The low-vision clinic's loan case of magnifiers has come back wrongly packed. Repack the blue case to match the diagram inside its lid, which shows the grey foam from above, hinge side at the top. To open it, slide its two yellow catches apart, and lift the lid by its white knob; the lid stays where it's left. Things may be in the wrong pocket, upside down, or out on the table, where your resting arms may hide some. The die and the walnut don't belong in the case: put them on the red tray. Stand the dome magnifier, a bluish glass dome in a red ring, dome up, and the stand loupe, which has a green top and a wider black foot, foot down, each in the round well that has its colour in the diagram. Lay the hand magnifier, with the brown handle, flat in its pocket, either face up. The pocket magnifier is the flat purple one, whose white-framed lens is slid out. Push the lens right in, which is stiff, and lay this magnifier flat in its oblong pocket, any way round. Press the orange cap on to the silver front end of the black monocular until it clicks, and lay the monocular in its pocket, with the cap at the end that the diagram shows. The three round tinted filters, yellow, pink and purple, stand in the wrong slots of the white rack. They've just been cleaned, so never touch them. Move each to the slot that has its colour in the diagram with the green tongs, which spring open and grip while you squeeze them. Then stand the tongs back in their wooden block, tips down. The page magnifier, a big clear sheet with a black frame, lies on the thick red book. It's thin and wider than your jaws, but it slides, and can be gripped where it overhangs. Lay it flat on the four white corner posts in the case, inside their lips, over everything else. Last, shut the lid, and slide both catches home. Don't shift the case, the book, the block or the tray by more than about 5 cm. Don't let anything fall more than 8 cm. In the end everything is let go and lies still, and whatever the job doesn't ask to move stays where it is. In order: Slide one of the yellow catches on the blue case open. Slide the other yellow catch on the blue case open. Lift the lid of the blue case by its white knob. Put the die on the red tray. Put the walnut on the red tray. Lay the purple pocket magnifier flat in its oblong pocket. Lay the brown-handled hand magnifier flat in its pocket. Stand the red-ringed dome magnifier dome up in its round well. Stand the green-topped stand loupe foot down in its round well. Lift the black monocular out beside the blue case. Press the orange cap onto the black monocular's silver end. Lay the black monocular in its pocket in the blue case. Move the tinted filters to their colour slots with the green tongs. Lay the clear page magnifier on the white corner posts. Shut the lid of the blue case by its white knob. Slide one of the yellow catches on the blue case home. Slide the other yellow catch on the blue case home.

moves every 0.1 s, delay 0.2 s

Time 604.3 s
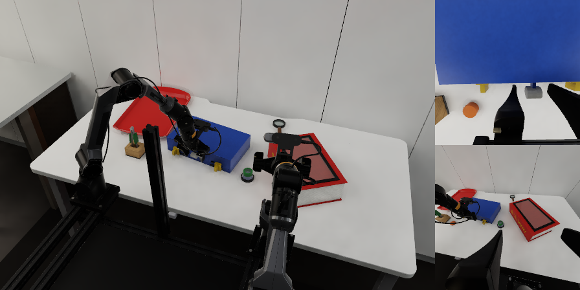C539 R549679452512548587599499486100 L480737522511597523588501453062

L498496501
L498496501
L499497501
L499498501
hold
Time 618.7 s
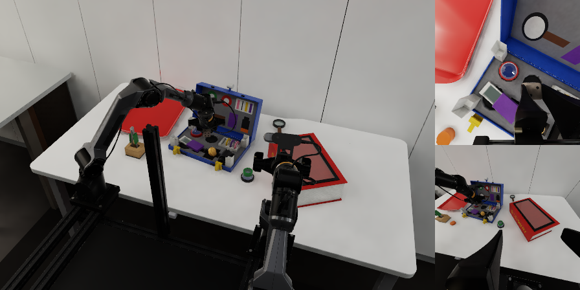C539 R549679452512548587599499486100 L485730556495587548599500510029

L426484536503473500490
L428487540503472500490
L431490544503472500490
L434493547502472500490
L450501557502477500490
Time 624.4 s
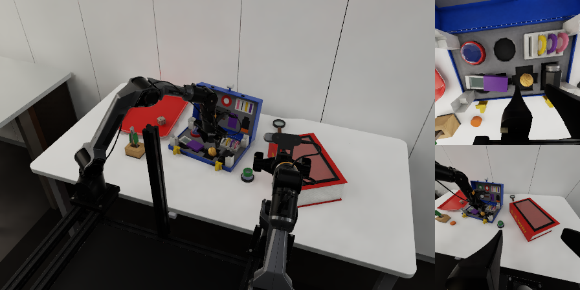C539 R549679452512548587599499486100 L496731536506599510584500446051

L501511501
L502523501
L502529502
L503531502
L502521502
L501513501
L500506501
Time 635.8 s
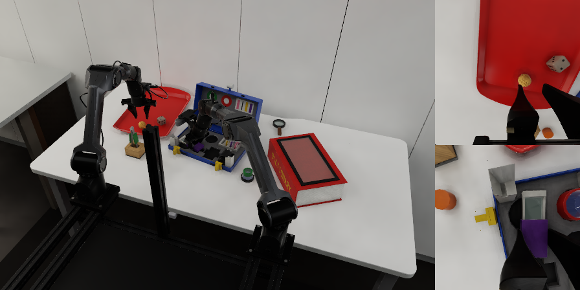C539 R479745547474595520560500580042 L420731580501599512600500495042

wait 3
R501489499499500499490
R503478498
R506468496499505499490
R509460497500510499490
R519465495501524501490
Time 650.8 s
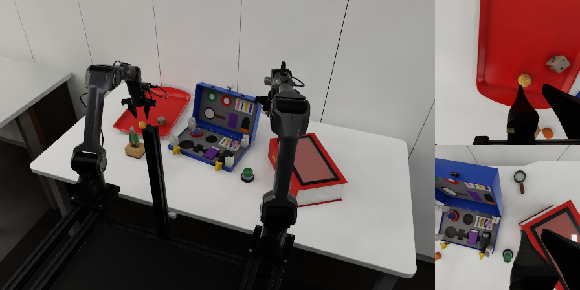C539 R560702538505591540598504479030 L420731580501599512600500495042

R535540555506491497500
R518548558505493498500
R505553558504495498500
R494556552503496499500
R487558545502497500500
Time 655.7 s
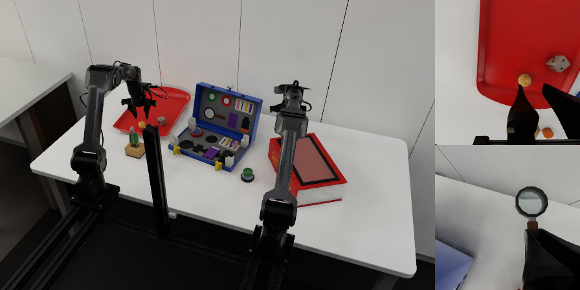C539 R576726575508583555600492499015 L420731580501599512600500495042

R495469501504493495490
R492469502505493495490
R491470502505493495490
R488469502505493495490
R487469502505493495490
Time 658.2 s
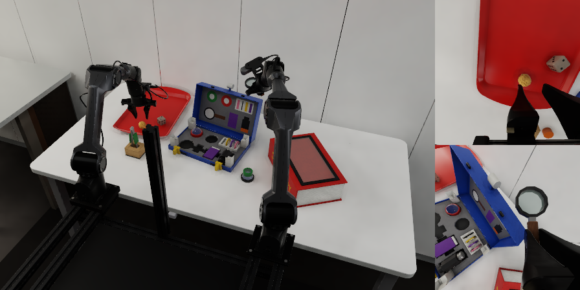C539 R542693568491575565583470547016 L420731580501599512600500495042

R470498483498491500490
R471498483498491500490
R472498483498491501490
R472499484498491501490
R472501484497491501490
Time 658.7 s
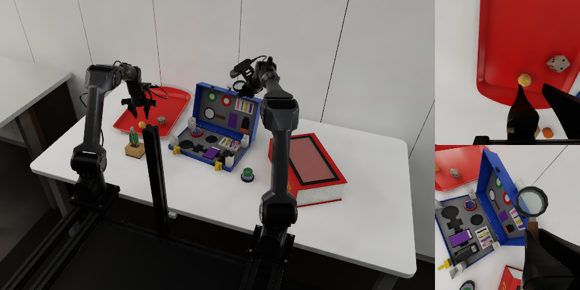C539 R531693563484577562576469557016 L420731580501599512600500495042

R472506487497491502490
R472511489496492502490
R474515491496493503490
R475518494496494503490
R476523496495494503490
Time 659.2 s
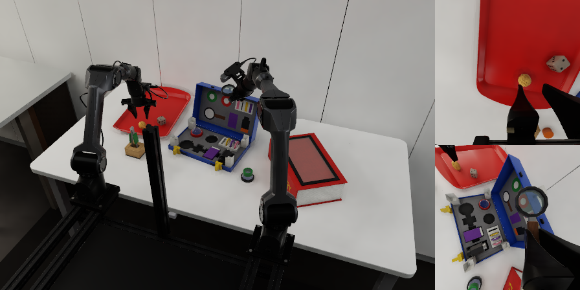C539 R521694559477578558569471566016 L420731580501599512600500495042

R476526497495494503490
R477525496495495503490
R477524496495495503490
R477523496495495503490
R477524496495495503490
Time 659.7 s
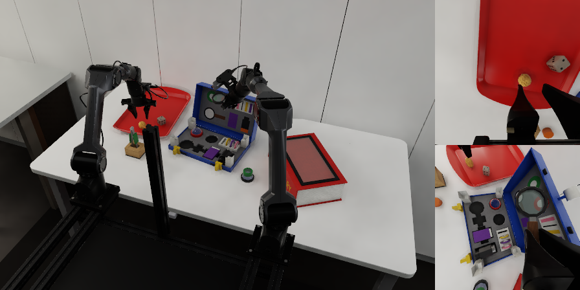C539 R513703557472581551565477573016 L420731580501599512600500495042

R477523495496495502490
R477521495496495503490
R477521495496495503490
R477523494496495503490
R477523493496495503490
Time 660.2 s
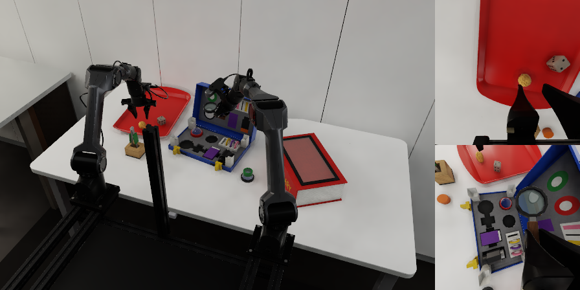C539 R505712555467584544560483578016 L420731580501599512600500495042

R477522493496495503490
R477523491495495503490
R478524491495495502490
R484516493496497502490
R490508496498499502490
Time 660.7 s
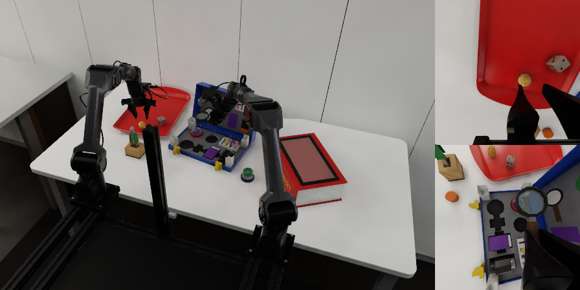C539 R497721552463585537555488583016 L420731580501599512600500495042

R495502499
R497501499
R497501499
R497501499
R498501499
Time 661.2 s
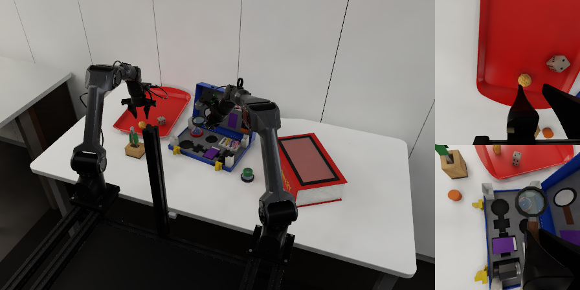C539 R495723551462585536554489583016 L420731580501599512600500495042

R498501499
R499502499
R500502499
hold
hold
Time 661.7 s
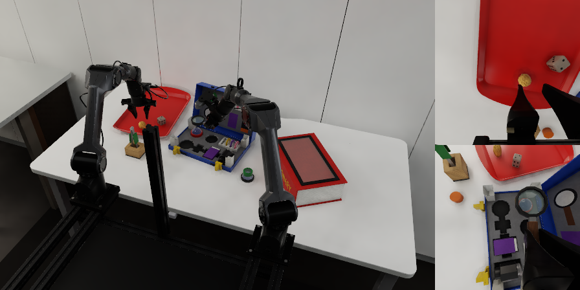C539 R494723551461585535554490583016 L420731580501599512600500495042

hold
R494507497499498500490
R488514494497497500490
R483519491496496501490
R481520490496495501490
R481519490497495501490
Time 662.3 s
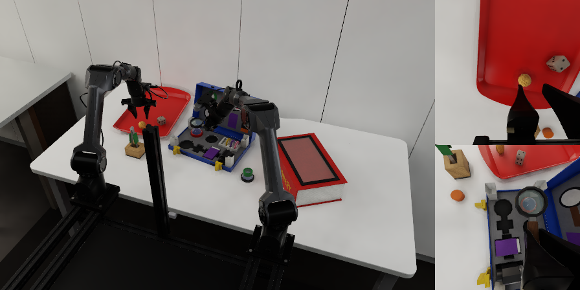C539 R492727549460586532552493585016 L420731580501599512600500495042

R482519491497496501490
R483520491497496501490
R485521491497496501490
R489523493498497501490
R493524496
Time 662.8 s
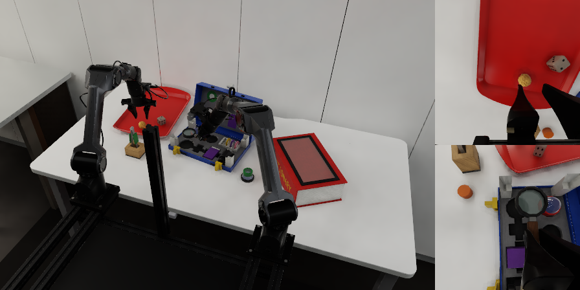C539 R484736545457587525547498588016 L420731580501599512600500495042

R496516498
R498507499
hold
R499498501
hold
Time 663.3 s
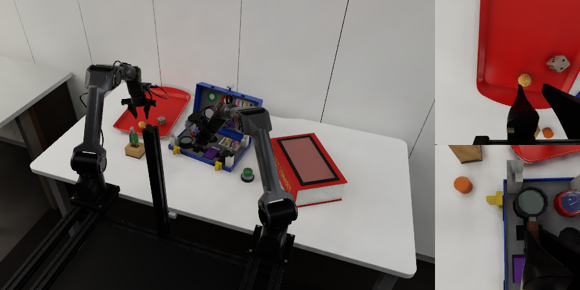C539 R483742544456587523546499589016 L420731580501599512600500495042

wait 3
R501500501
R502502501
R502504501
R502506501
R503507501
R503508501
R503508501
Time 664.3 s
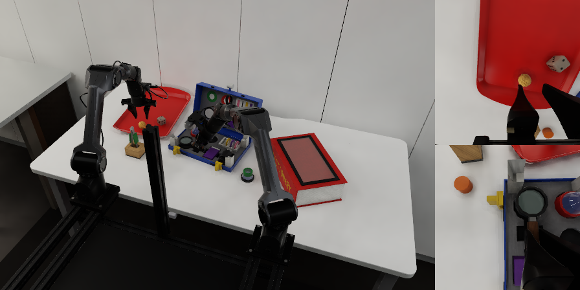C539 R482743544456587524545499589016 L420731580501599512600500495042

R504509501
R504507501
R504505501
R504503501
R504502501
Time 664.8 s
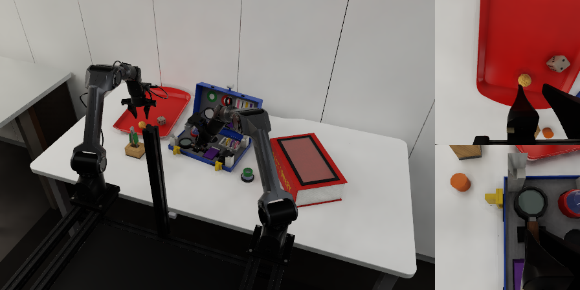C539 R482745544456587523545499589016 L420731580501599512600500495042

R504502501499501500514
R502502500499501500510
R502502500499500500506
hold
hold
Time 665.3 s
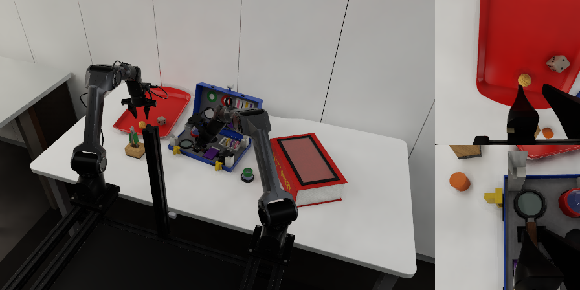C539 R482745544456587523545499589025 L420731580501599512600500495042

hold
hold
hold
hold
hold
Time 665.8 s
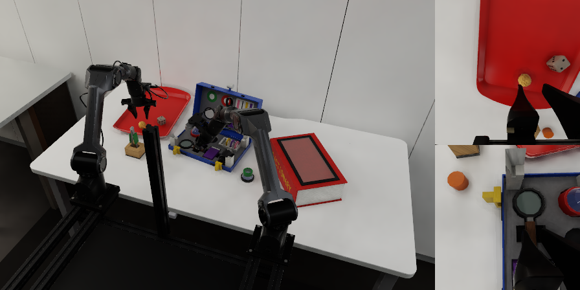C539 R483746544456587524545499589025 L420731580501599512600500495042

hold
R502488497 L514498493500500500527
R505476495 L527495487500501500527
R514464490499505499500 L548493479502502501514
R523458486499510498500 L562490476505503501500
R538460474498519496500 L572492478509504501500
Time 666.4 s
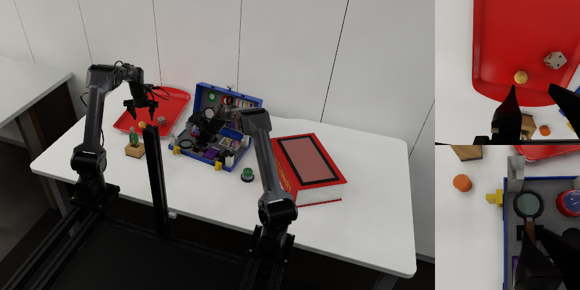C539 R483740543455586523546500589025 L426731576500599510600501494067

R550464463498526495500 L575494484512505501500
R556468458499530496500 L576495485514506500500
R557470460501531497500 L576495484515506498500
R550475468503527498500 L573497489516508495500
R542479475503523499500 L571498494516510492500
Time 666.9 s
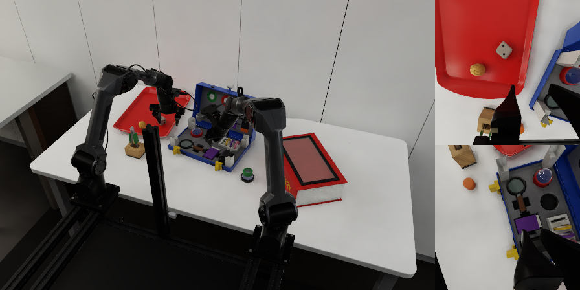C539 R502725527469590531572501569025 L456730566498597523599505486067

R544481473504523499500 L558500502514510492500
R550482468505526500500 L545504507511508492500
R557484465506529501500 L527502509507505494500
R560486465507530502500 L516498508505502496500
R550489471506525502500 L509496507503501497500
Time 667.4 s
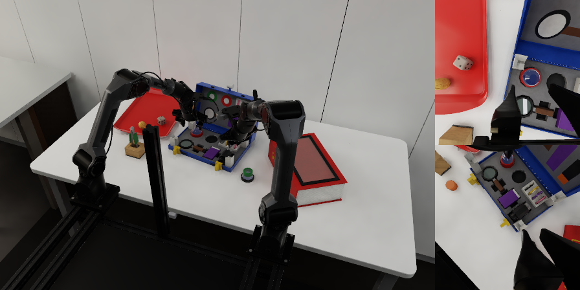C539 R522718513484590541592499539025 L477732564509592537597501474067

R538492477506520501500 L506496506503500498500
R520495488505511500500 L506497505502501498500
R509497496504505500500 L506497505502501498500
R503497501503501500500 L505497504
R502497502503500500500 L504498502
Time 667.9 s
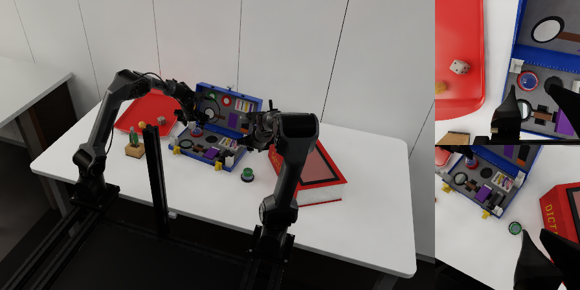C539 R536715504494588547599500513025 L478731566510592539597501474067

R501498502503499499500 L502499501
R501497502503499499500
R500498501
hold
hold
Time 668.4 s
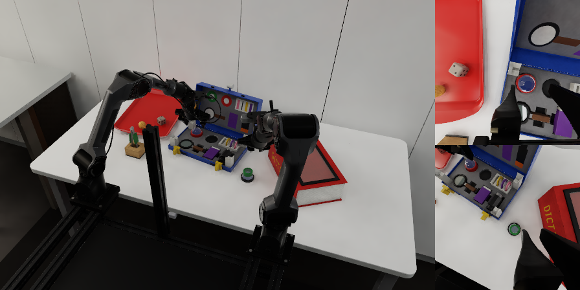C539 R537715504494587549599499513025 L479731566511591540597500474067

hold
hold
L499505501500507500500
L499510502500515500500
L499518502500517500500
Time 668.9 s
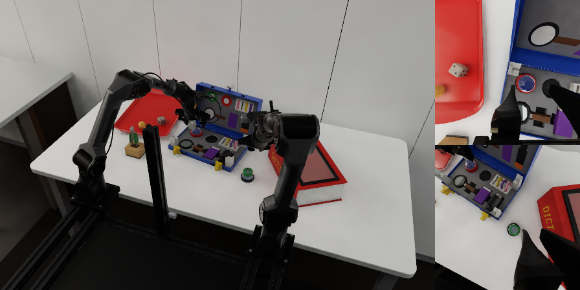C539 R537715504494587550599499513025 L479731566511591540596501471067

L497525502500514501500
L496527502499508501500
L497525501499503501500
L497517501
L497510501
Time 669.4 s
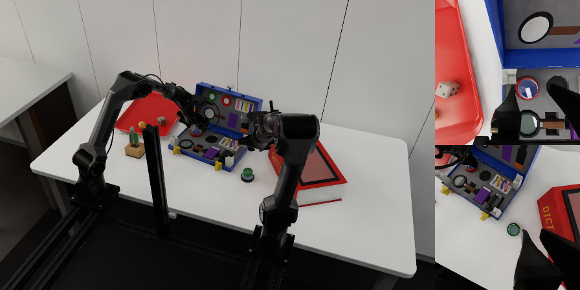C539 R537715504494587550599499513025 L480739568519591538588501453067

L497504501
L497501501
L497501501
L497501501
L497501501500499500469
L497501500500499500469
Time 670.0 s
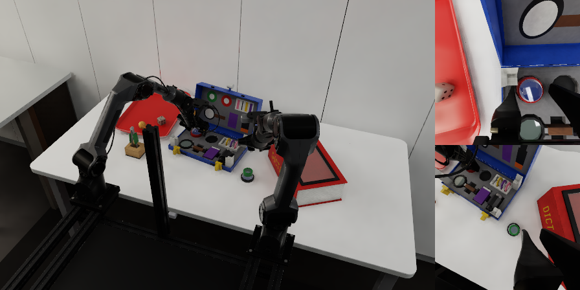C539 R537715504494587550599499513025 L480741568519591537588501453067

L498501499499500500482
L498501499499500500488
L498501499500500500488
L498501499499500500488
L498501499
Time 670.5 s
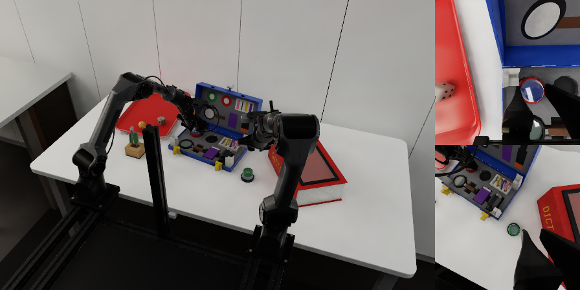C539 R537715504494587550599499513025 L480741568519591538589500454050

L498501499
L499501499
L499501499
hold
L499501499
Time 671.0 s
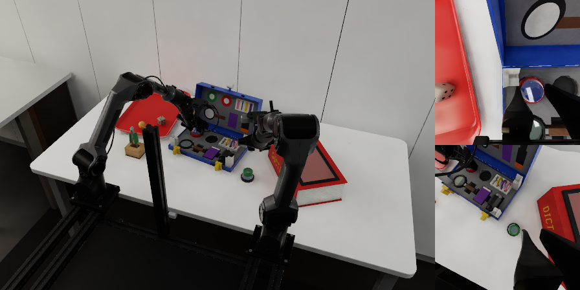C539 R537715504494587550599499513025 L480741568519591537589500454050

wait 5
L499489499
L498477498
L508469495
L518465491
L540475483502502499490
L562482477504503497490
L556496480504504496490
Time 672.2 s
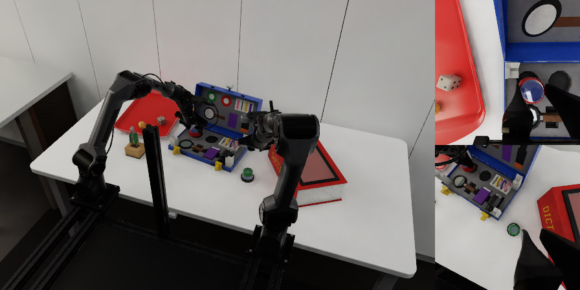C539 R537715504494587550599499513025 L480735564515593533590501456050

L541509486504503497490
L522508496503502498490
L514499505504501497490
L513491507505501496490
L512491506505501496490
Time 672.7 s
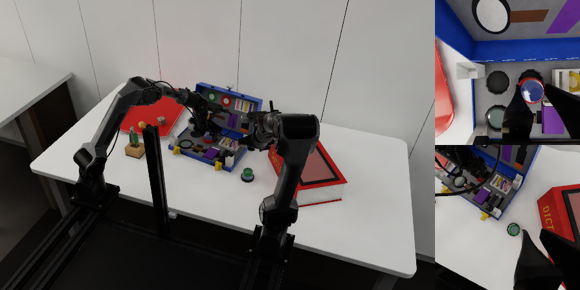C539 R537715504494587550599499513025 L493739557516593533589501453050

L511491506505501496490
L511491506504502496490
L510492505503502497490
L507494503503501498490
L505496501
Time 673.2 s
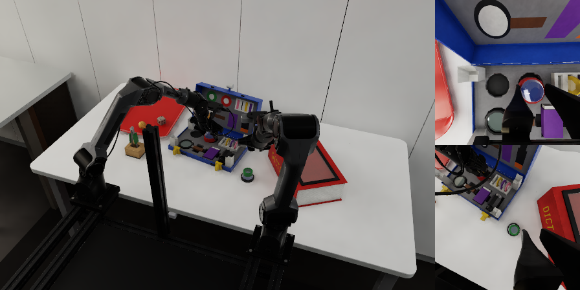C539 R537715504494587550599499513025 L495738559518592535589500454050

L503498500
L501499499
hold
hold
L500500500499500499490
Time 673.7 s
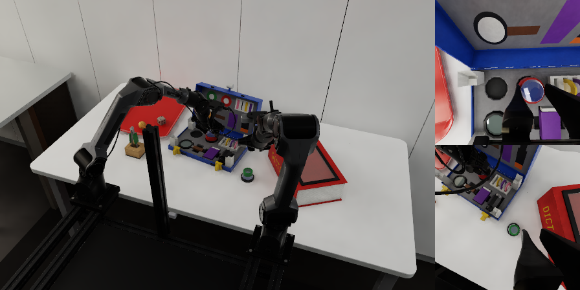C539 R537715504494587550599499513025 L496737559519591536588500453050

L499502500
L499504500
L498505500
L497508500
L497510499
L496512499
L495513499
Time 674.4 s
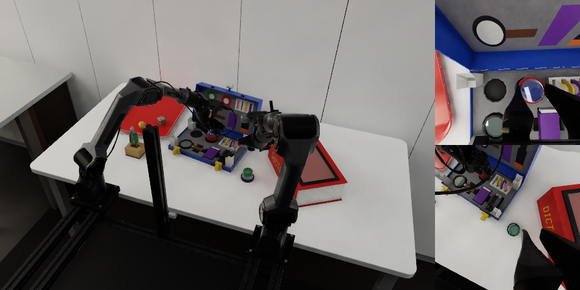C539 R537715504494587550599499513025 L497737559521590537588500452050

L495510499
L495508499
L495506499498499501514
L496506499498499501509
L496506499
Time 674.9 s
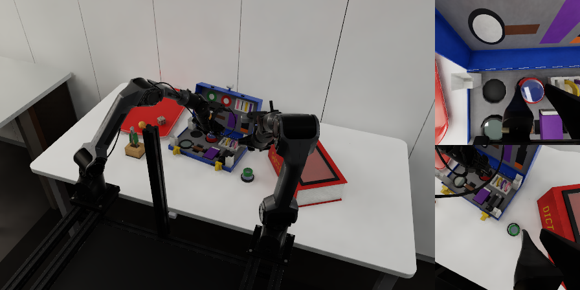C539 R537715504494587550599499513025 L497739559521591537588500452053

L496506499
L496506499
L497505499
L497504499
L497503499
